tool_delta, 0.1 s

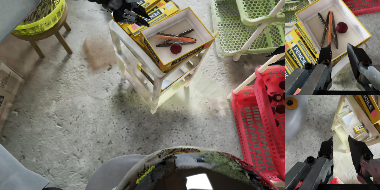R 350 533 282, -63 78 2, -12 -12 98, 22. L 13 513 395, 63 77 9, -3 15 -99, 23. Camera 1232, 0 95 32, 100 0 0

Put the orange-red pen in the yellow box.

done
